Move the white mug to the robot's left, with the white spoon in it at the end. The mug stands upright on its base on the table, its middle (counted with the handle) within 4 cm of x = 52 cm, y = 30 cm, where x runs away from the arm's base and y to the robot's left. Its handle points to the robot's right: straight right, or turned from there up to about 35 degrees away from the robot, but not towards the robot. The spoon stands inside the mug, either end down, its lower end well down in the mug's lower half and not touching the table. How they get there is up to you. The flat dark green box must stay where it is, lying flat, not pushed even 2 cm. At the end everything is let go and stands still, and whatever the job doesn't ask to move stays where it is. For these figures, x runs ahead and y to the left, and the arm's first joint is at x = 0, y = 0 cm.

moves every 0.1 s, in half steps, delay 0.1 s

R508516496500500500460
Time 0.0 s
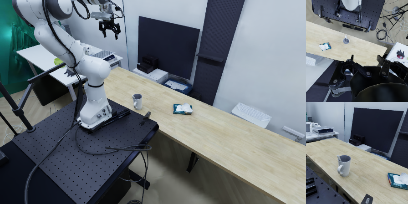C539 R431602546497600501407496536088e401529430

R516532494500500500460
R535568488500498500460
R553598483502496501464
R572630474502496501479
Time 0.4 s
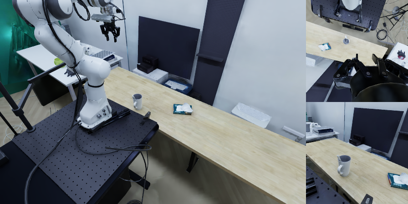C539 R434608546496600501407496536047e402528431

R582648467500494500489
R587658463500494500500
R587660463500492497500
R587660463500492497500
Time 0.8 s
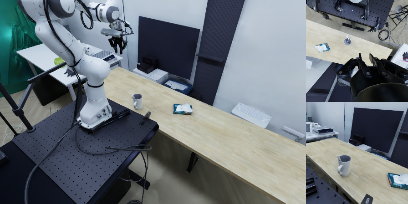C539 R445631541494600502406494534036e405527436

R586658465500492497500
R586658465498492499500
R587658466498492499500
R587660466498492499500
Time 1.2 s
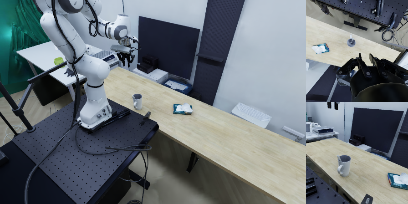C539 R457655537494600503405494532036e413524449

R589662467497492500500
R586664467497492500500
R585664469497494500500
R579652477
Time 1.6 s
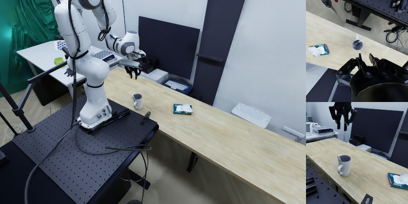C539 R469678531494600503404494528036e427526469

R575640484
R562608492
R546582500
R527544507
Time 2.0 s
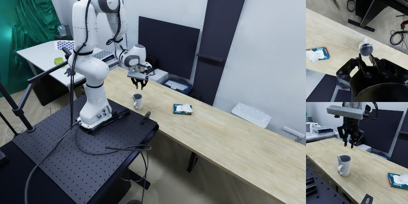C539 R479697526494600500404495528036e440533486

R514518512
R506500512
R502492511
R500492507
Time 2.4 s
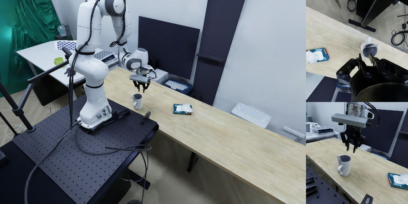C539 R480700527494600500404494528036e444537491

R501492506
R500492503
R502492501
R502492501
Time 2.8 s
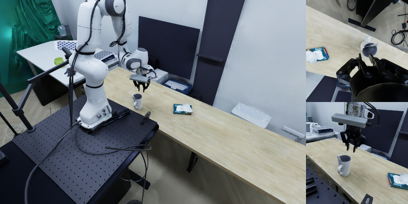C539 R480700528494600501404494528036e444537491

R500494500
R499494502
R497494500
R497496498
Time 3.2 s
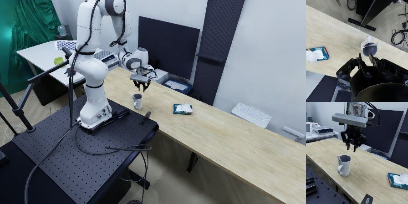C539 R481700528494600502404494528036e444537490

R497498498
R495500497
R496500495
R496500495
R496500495
R496500495
R495500497
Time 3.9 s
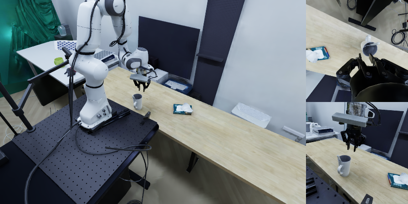C539 R481699528494600502404494528036e444536490

R497500498
hold
hold
hold
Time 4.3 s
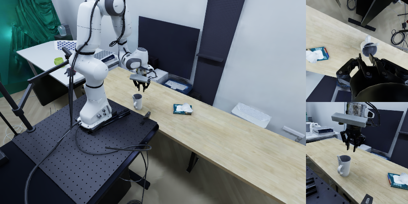C539 R480699528494600502404494528036e445536490

hold
R500510500
R499524502
R499548502
R500570503
R504592501
R506610502
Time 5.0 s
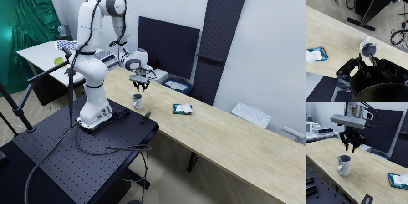C539 R479703527494600502404493528036e447539492

R507610507
R510604514
R512590518
R512576518
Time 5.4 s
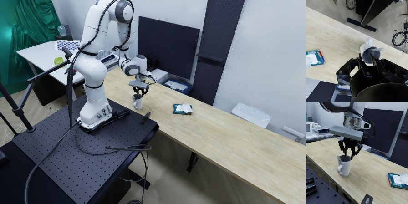C539 R478714526494600501404494528036e455546497

R510562517
R510552514
R510542514
R509534511
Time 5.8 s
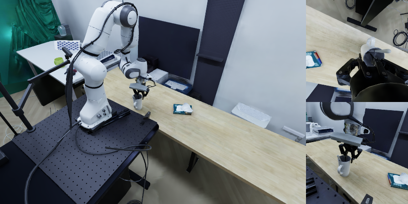C539 R478719527494600501404494528036e458551500

R509530511
R509528511
R508528510
R508528510
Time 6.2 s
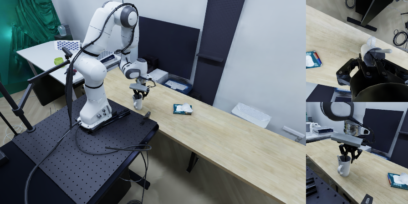C539 R478719527494600501404494528036e459552501

R507526507
R505522503
R502514501
R500506500
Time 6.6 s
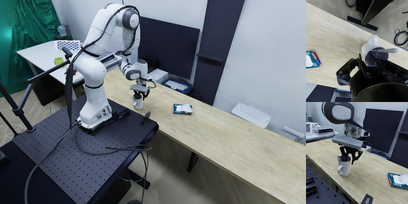C539 R479722528494600502404494528036e461554502

hold
R500492500
R500492500
R498492499
R498492499
R498492499
R498492499
R498492499
R498492499
R497494498
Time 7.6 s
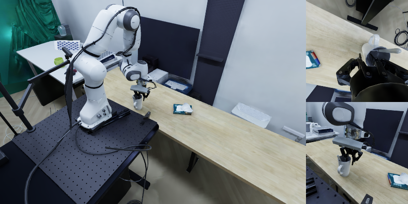C539 R480723529494600502404494528036e462555502

R496496495
R495496494
R495498494
R495498494
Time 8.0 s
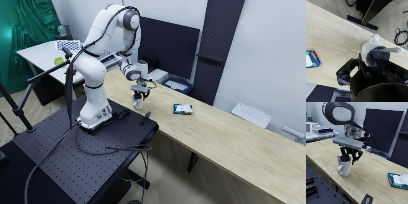C539 R480723529494600502404494528036e461555502

R495498497
hold
hold
hold
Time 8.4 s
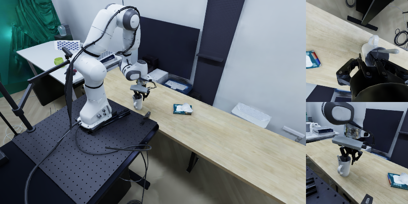C539 R479723528494600502404494528036e461555502

hold
hold
R502500501500498500464
R502500501500498500464
R502500501500498500465
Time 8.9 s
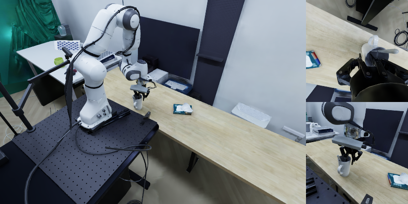C539 R479723528494600502404494528020e461555502

R502500501500498500479
R502502501500498500493
R503500502500500500493
R503500502500500500493
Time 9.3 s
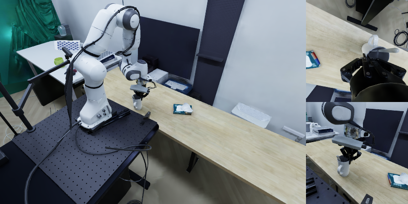C539 R479723528494600501404494527006e461554502

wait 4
R503488502
R503476502
R503450502
R500426503
R495410504
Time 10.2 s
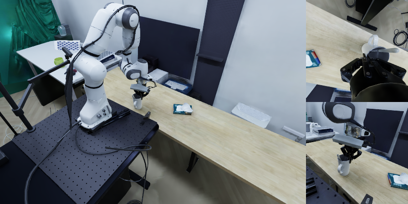C539 R480719529493600502404493527006e458551500

R488402504
R483416503
R482432502
R485458497
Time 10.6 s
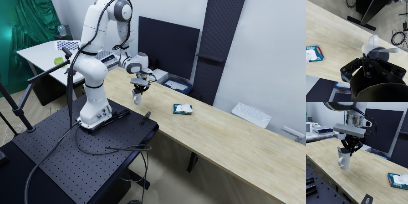C539 R479709532493600502404493526006e451544497

R491478491
R495492489
R500498490
R500498493
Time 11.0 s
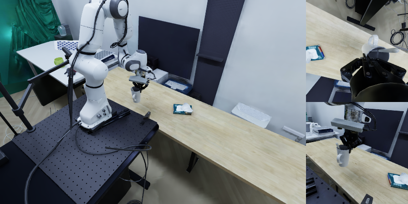C539 R477705531493600502404493527006e447540495

R501496498
R502496501
R500496503
R502496501
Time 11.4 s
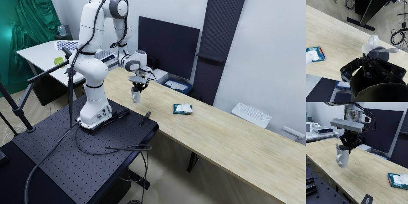C539 R477705531493600501404493528006e447540495

hold
hold
hold
hold
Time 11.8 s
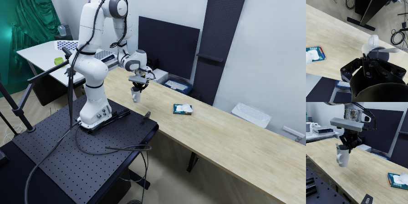C539 R477704531494600501404493527006e447540494

hold
hold
R492502514500494500493
R483502527500488500493
R464502558500470500493
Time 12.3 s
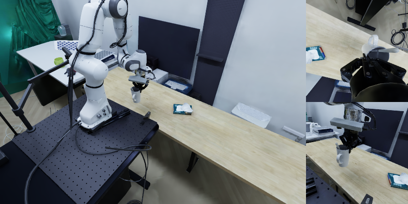C539 R477704532494600501403494525006e446540495

R450502585500458500493
R432502621502440501493
R421504645500430503493
R412510661498422503493
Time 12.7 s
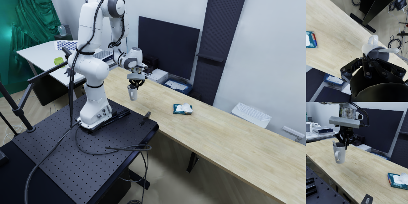C539 R468703542495600501400495502006e442540498

R409516668498416503493
R410524671498414503493
R410532674498414503493
R412536675495412504493
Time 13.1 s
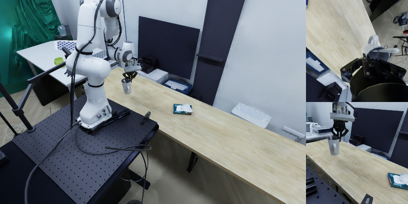C539 R451700569496600499410496456006e434543505

R411538677495412504493
R408544680495414504493
R407550682497416505493
R414568665497428505493
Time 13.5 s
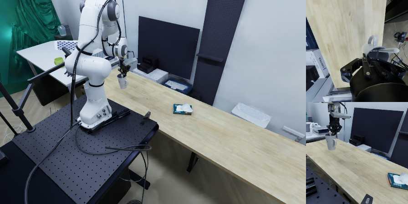C539 R437700593499600496438496422006e430551515

R422584650495440507493
R444600615495458507493
R461608587495472507493
R478604556495484507493
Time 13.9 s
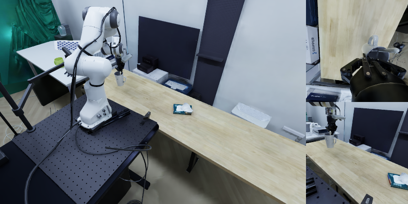C539 R427706609500600496458496409006e428562524

R489596534494492505493
R495580521494494505493
R496566517497496505493
R496554512497496505493
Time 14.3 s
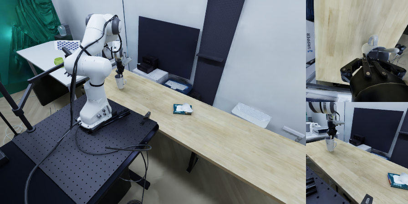C539 R426717613499600495461495408006e428572529

R495548511497496505493
R496540509497496505493
R494536508498496503493
R494534508498496503493
